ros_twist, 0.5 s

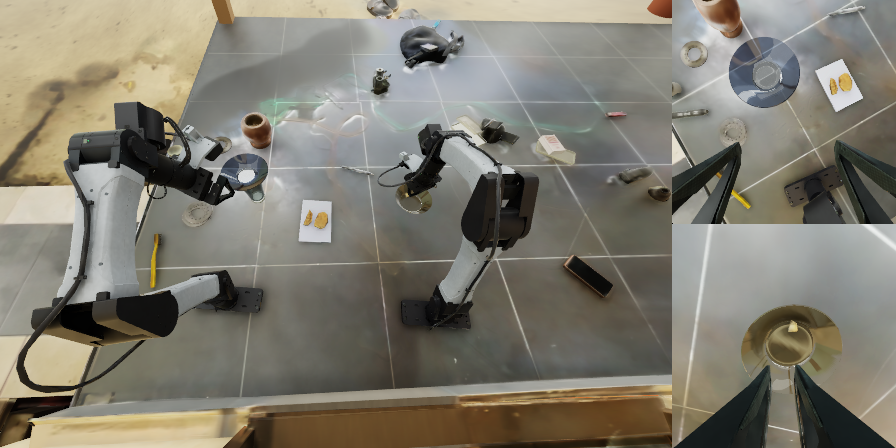R 388 -254 81, 7 3 -100, 52 -85 1, 26. L 234 316 261, 42 -18 -89, -38 -92 1, 98. Camera -95 1 750, 45 1 -89, 7 -100 3

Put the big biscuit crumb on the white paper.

right_twist: {linear: {x: 0.009, y: -0.016, z: 0.002}, angular: {x: 0.01, y: -0.01, z: 0.04}}
right_gripper: {position: 0.026}
left_twist: {linear: {x: 0.000, y: 0.000, z: 0.000}, angular: {x: 0.00, y: 0.00, z: 0.00}}
left_gripper: {position: 0.098}
